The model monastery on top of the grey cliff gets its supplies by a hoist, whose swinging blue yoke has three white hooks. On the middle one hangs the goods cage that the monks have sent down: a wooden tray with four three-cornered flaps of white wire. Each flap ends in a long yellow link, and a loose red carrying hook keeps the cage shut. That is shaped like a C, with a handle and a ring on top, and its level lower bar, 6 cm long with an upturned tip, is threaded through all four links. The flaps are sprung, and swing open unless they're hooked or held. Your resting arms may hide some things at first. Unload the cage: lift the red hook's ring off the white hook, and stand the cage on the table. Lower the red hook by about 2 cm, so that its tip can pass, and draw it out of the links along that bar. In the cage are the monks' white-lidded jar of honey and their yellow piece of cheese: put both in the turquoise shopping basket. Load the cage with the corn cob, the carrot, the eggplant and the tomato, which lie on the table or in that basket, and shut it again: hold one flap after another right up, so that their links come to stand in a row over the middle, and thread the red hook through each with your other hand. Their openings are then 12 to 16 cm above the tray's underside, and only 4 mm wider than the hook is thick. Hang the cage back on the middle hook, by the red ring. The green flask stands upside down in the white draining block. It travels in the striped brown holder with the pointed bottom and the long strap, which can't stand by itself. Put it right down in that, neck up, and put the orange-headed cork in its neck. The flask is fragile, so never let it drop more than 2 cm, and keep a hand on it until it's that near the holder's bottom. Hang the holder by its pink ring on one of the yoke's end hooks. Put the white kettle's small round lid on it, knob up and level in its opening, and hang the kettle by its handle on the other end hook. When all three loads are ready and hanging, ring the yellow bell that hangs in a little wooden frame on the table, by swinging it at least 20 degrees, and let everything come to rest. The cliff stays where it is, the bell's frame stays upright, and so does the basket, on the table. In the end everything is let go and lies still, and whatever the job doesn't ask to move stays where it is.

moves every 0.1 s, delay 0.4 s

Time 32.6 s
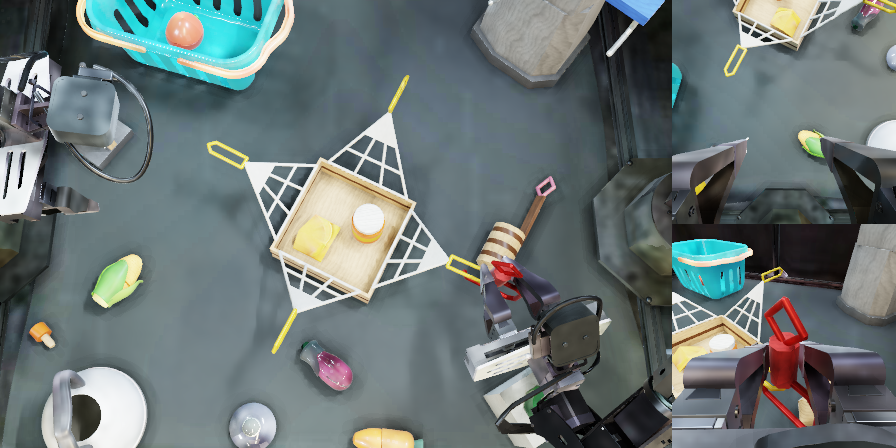C574 R546681290468523592405499468018 L439658310534594500500500600061

R500496500
R501497501
R501496500
R501496501
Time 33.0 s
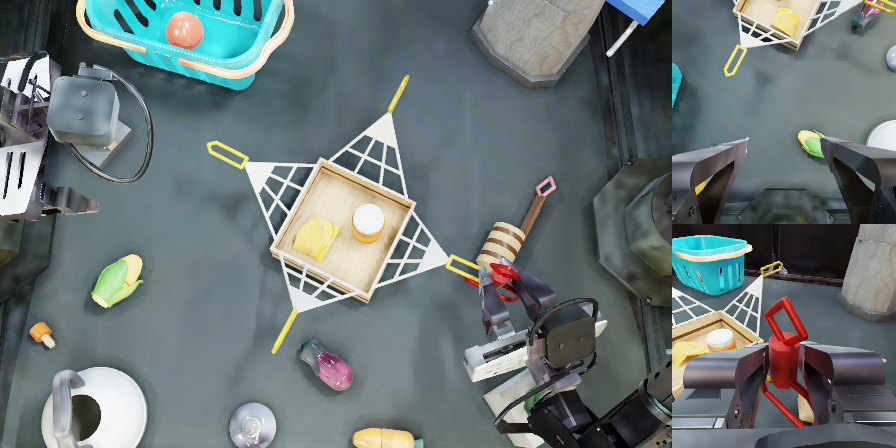C574 R546683290468523592405499468018 L439658310534594500500500600061

R501497501
R501496500
R501497501
R501497501
R502497501
R501497500
R501497500
R501497500
R501497501
R501497500
R501497501
R501497501 L514505501500498501500
R501497501 L527511501501497502500
R501497501 L537514501502496502500
R502497500 L529510501502497501500
R501497501 L529511500502497500500
R502498501 L533513499502497500500
R502498500 L538515499501496500500
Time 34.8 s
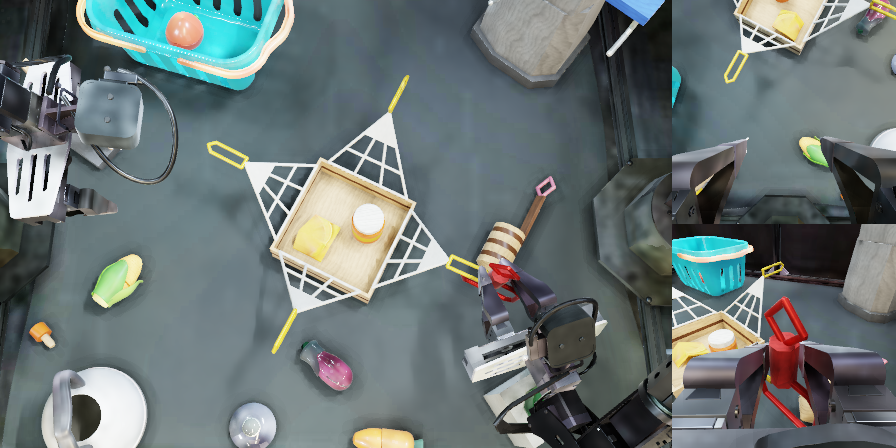C574 R545683290468523592405499467018 L446662311532595502497499600061

R502498501 L526510499
R502498501 L526509500501497498500
R502498501 L532511500501497497500
R502499501 L538515499501497497500
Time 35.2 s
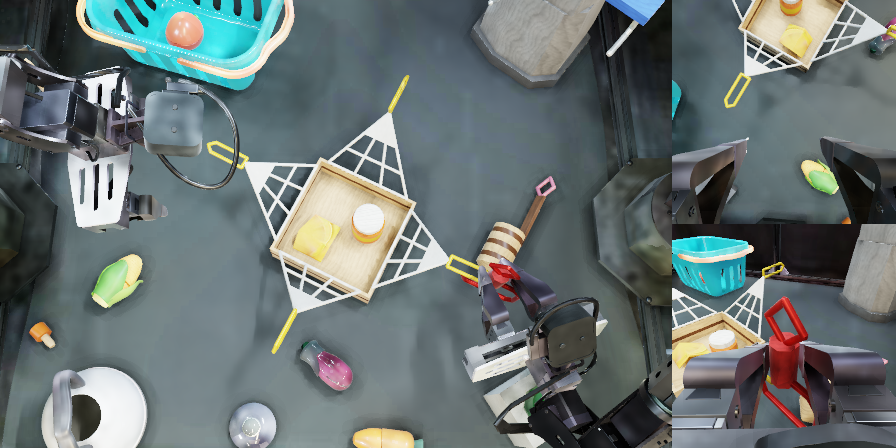C574 R545682290468523592406498467018 L457667311530595505493497600061

R502499501 L526509499
R502499501 L526508499501498497500
R501499500 L531510499501497497500
L538513499501496496500
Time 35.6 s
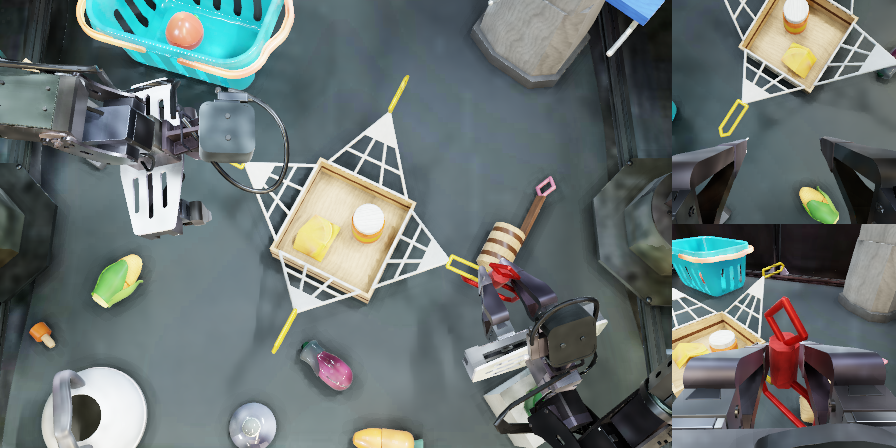C574 R545682290468523592406498467018 L467672312531595508489496599061

R502499501 L526508499501498497500
R502499501 L527507500501498496500
R502499501 L532509499500497495500
R502499501 L538512499500497494500
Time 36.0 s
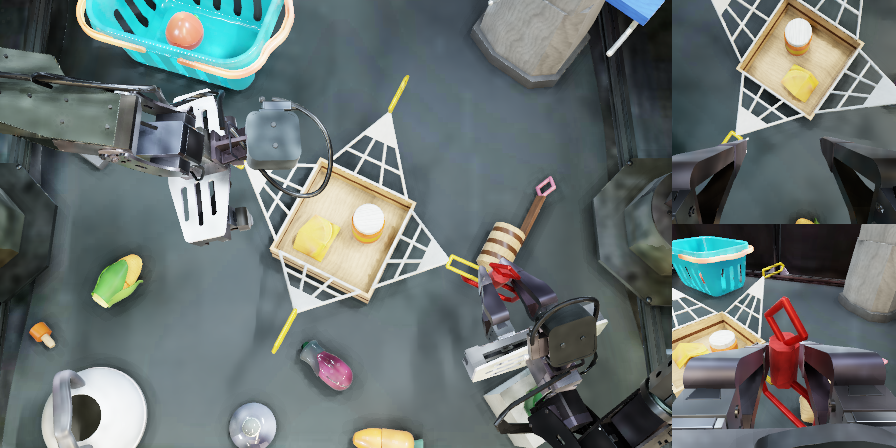C574 R545682290468523592406498467018 L477677312533594510485495599061

R502499501 L526506499500498495500
L526506500500498495500
L532508500500497494500
L538511501500497493500
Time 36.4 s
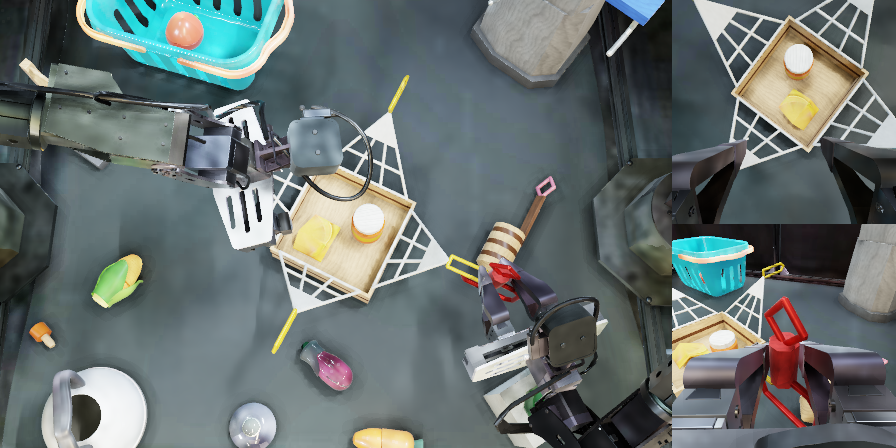C574 R545682290468523592406498467018 L488682312536593511481495598061

L526505501500498495500
L526505501500498494500
L529508502500497492500
L531510502499497491500
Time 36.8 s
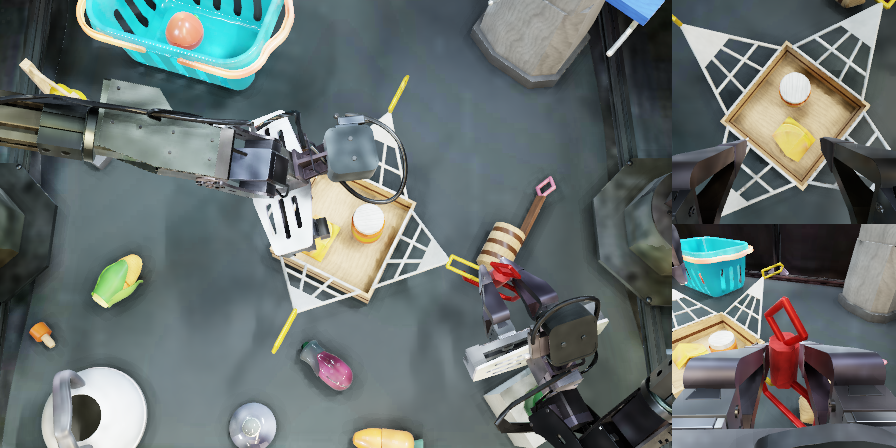C574 R546682290468523592406498467018 L498687312540591513478496597061

L521504501499498494500
L513505502500499496500
L508507503
L507509503
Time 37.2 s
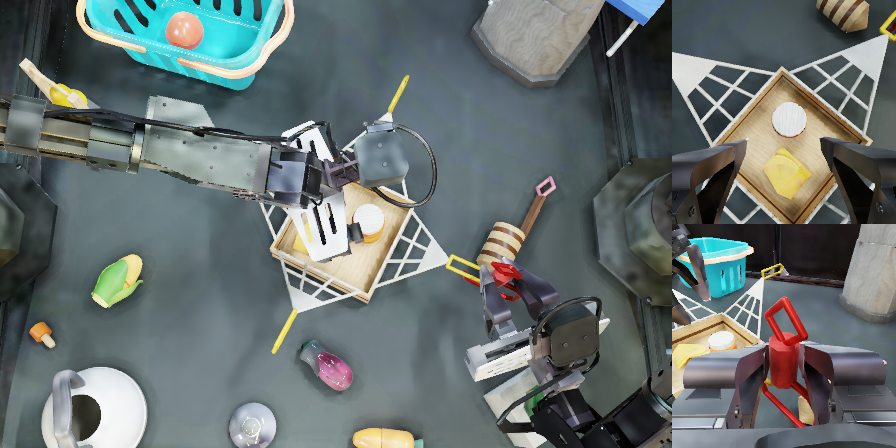C574 R546682290467522592406498467018 L507693312545588513475498597061

L504508503
L503505503
L502504503
L501504504
